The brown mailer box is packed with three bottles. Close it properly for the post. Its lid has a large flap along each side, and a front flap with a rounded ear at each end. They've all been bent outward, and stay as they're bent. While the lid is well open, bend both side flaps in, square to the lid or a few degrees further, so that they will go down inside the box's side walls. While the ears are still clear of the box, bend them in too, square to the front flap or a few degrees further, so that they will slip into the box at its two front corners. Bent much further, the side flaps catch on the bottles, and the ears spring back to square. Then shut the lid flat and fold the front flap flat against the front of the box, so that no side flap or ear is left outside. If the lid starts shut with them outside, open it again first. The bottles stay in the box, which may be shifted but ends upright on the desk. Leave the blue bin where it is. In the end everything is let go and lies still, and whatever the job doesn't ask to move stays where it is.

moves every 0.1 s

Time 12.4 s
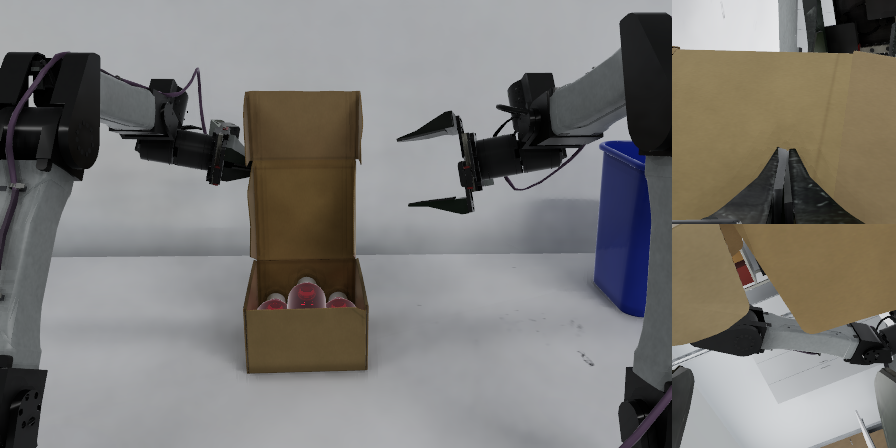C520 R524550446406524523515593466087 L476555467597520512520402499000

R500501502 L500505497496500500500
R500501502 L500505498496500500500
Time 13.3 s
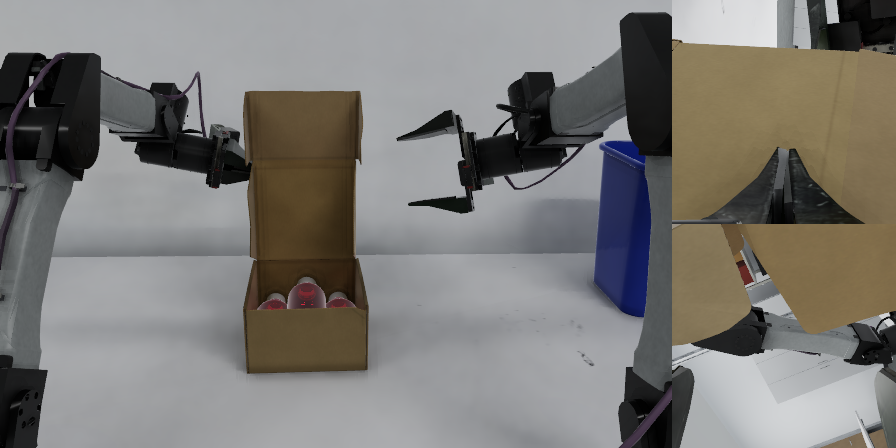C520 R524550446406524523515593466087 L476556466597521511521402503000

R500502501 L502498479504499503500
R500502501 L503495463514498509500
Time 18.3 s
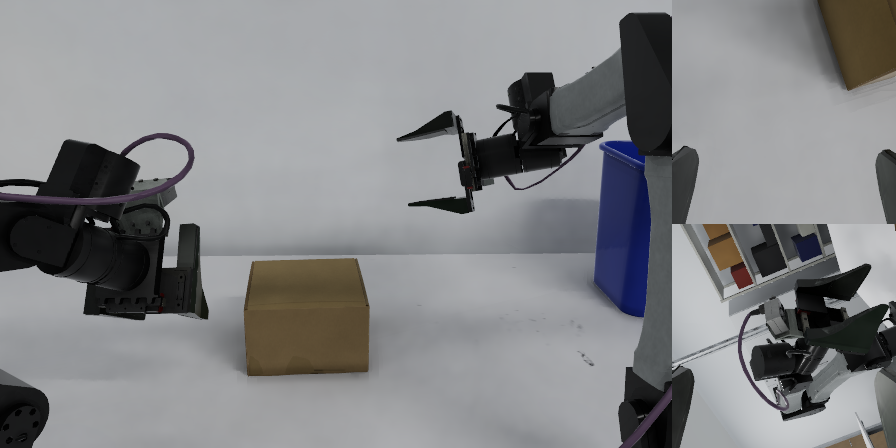C520 R524550446406524523515593466087 L450584408530555578595484474085

L503488503504502499500
L502492502
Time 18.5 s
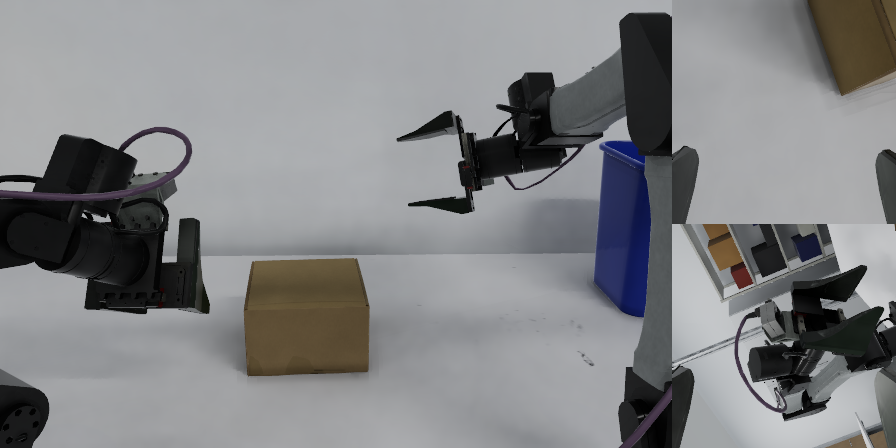C520 R524550446406524523515593466087 L450582408531554578595485473085

L501495502
L501497501
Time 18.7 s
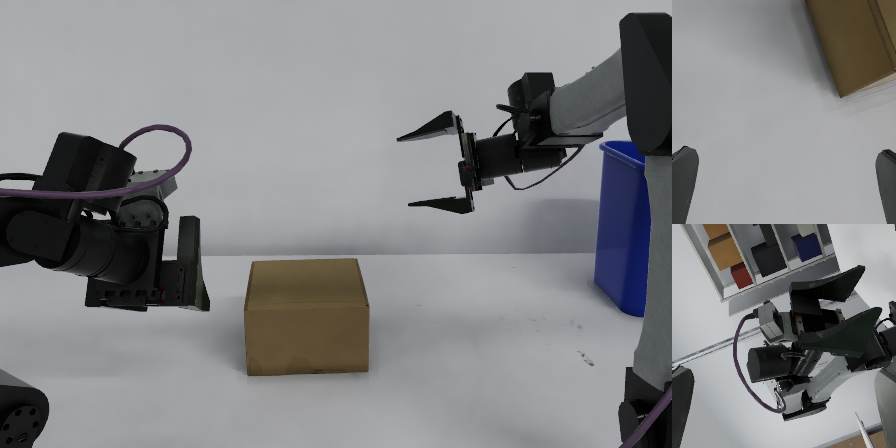C520 R524550446406524523515593466087 L450582409532553578595485472085

hold
hold
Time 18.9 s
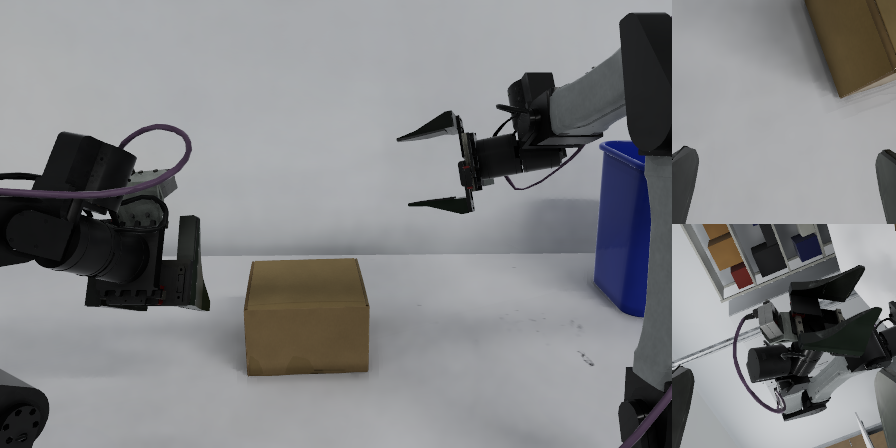C520 R524550446406524523515593466087 L450581409532553578595485472085

hold
hold
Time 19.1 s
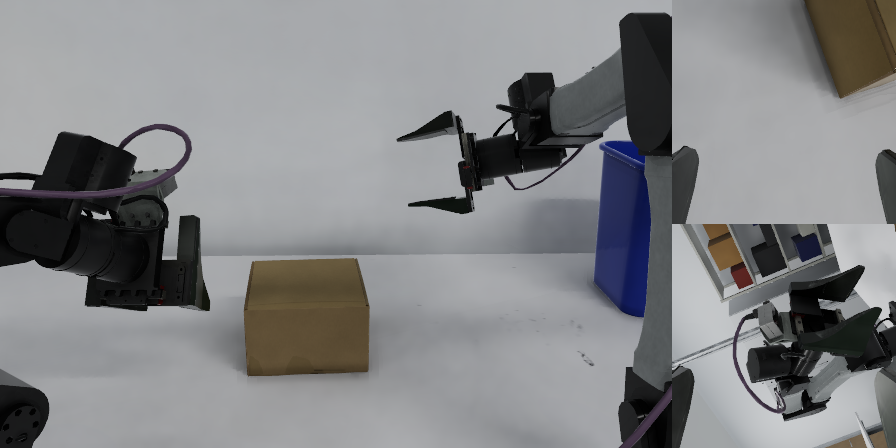C520 R524551446406524523515593466087 L450581409532553578595485472085

hold
hold
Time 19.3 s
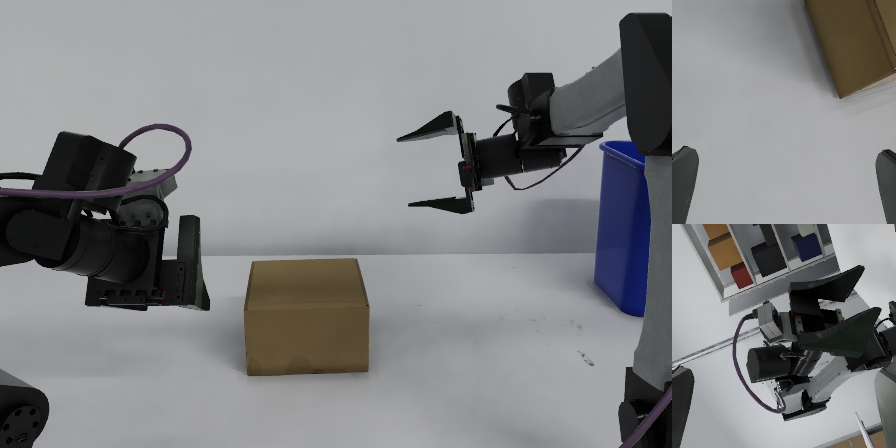C520 R524551446406524523515593466087 L450581409532553579595485472085

hold
hold
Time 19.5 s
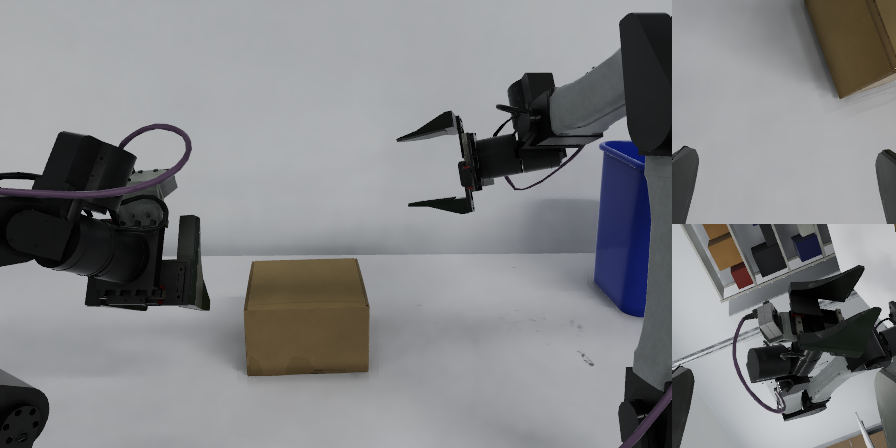C520 R524551446406524523515593466087 L450581409532553579595485472085

hold
hold
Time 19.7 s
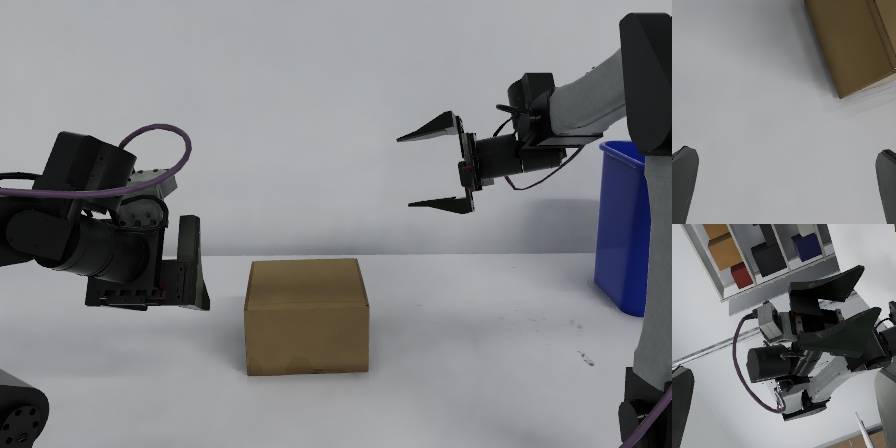C520 R524551446406524523515593466087 L450581409532553579595485472085

hold
hold
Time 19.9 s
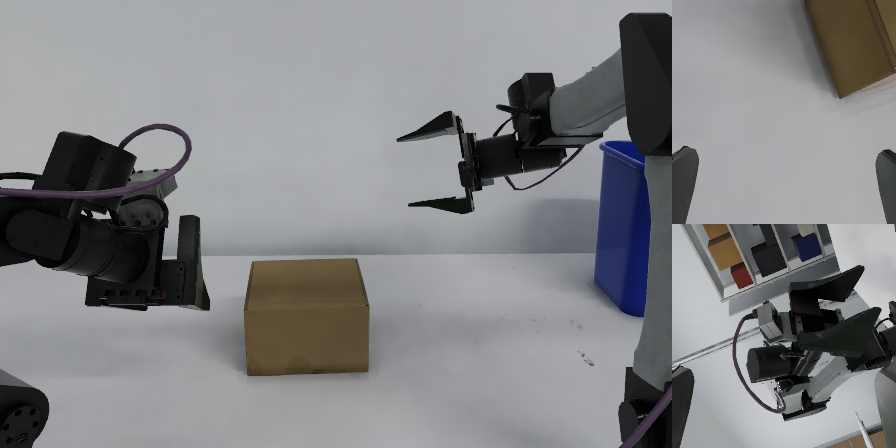C520 R524551446406524523515593466087 L450581409532553579595485472085

done
